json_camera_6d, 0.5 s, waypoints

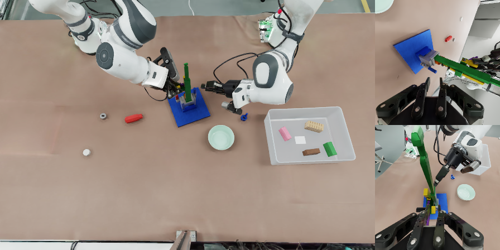R -40 -147 895, 53 11 84, 35 87 -34, 24. L 81 -167 978, -76 -17 63, -61 -15 -78, 28. Camera 1022, -4 -35 -94
{"right": {"position": [-0.040, -0.147, 0.895], "rotation": [0.775, -0.471, -0.420, 0.350, 0.875, -0.336], "gripper": 0.024}, "left": {"position": [0.081, -0.167, 0.978], "rotation": [-0.221, 0.975, -0.009, -0.610, -0.145, -0.779], "gripper": 0.028}}

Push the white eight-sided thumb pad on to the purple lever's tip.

{"right": {"position": [-0.071, -0.145, 0.860], "rotation": [0.806, -0.382, -0.452, 0.267, 0.916, -0.298], "gripper": 0.024}, "left": {"position": [0.080, -0.166, 0.978], "rotation": [-0.221, 0.975, -0.009, -0.609, -0.145, -0.780], "gripper": 0.028}}
